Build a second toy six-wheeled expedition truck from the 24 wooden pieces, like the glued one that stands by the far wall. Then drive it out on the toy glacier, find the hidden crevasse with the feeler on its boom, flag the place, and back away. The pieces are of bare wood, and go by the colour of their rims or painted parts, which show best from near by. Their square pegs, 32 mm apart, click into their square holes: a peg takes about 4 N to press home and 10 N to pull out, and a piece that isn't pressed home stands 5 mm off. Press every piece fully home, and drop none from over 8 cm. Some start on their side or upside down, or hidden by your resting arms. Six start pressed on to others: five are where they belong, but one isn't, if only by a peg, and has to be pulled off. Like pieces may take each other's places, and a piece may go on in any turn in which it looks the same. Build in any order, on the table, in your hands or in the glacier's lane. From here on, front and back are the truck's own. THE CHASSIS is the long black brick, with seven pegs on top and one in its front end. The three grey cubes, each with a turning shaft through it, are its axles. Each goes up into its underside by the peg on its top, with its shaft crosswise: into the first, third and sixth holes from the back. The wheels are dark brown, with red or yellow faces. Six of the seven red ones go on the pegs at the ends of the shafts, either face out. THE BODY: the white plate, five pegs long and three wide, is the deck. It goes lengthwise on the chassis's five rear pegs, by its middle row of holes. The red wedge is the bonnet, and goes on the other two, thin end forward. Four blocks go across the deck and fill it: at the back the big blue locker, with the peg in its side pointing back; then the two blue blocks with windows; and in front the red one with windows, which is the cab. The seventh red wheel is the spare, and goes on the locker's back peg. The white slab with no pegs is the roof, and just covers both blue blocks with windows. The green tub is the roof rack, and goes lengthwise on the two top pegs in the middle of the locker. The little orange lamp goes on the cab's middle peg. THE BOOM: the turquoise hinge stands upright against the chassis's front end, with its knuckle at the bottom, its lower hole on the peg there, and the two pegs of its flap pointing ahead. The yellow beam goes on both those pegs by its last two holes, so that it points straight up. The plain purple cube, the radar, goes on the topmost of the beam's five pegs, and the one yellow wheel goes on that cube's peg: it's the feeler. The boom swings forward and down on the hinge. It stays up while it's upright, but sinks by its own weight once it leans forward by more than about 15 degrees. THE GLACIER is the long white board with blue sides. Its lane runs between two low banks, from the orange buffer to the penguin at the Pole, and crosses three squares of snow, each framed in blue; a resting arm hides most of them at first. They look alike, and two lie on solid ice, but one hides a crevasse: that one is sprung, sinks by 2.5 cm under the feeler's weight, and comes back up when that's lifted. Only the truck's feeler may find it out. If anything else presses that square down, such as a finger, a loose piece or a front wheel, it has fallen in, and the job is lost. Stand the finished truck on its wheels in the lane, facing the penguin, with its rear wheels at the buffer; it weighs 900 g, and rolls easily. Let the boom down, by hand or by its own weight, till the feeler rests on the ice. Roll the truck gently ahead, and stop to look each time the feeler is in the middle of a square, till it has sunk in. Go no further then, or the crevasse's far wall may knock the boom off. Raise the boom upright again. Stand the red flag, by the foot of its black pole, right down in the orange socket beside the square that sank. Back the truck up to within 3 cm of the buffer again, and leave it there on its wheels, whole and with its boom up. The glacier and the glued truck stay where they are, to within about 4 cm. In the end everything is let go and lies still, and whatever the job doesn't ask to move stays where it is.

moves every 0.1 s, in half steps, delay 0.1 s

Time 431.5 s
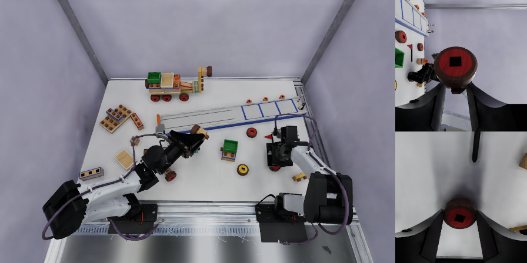C559 R580741343500595532600501499051 L498681348566499575499400499031

R400380574551522549490
R380380574555520561490
R373380567553516568490
R368376563552512574490
R365370550550506578490
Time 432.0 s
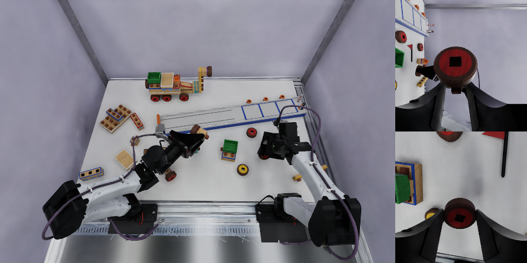C559 R564724352483581556596527490051 L498681348566499575499400499031

R365368536547500580490
R365368516540494580490
R367372499532488581490
R372370485528482581490
R377368474524478582490
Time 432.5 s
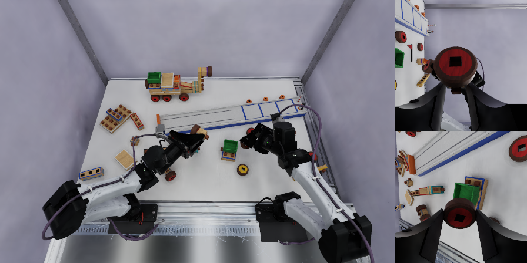C559 R541704355455553571576565499051 L498681348566499575499400499031

R381366464522474581490
R384362454521472579490
R389372455517472570490
R397384459516472563490
R411422481513478540490
